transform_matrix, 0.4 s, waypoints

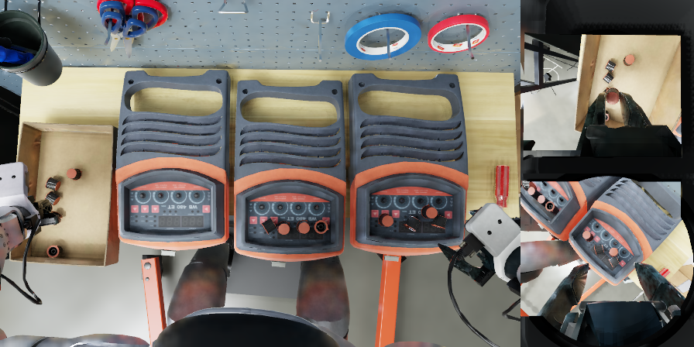R 142 -298 158, 36 39 -85, 73 -69 -1, 69. L 160 402 91, 23 16 -96, 20 -97 -11, 19. Camera 153 0 855, 10 2 -99, 3 -100 -2
right matrix: 0.588 0.726 0.358 0.142 0.614 -0.688 0.387 -0.298 0.527 -0.008 -0.850 0.158; gripper: 0.069
left matrix: 0.951 0.204 0.231 0.160 0.169 -0.972 0.162 0.402 0.258 -0.115 -0.959 0.091; gripper: 0.019

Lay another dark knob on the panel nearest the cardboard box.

right gripper: 0.070
left matrix: 0.943 0.045 0.330 0.162 0.016 -0.996 0.089 0.360 0.333 -0.079 -0.940 0.131; gripper: 0.015
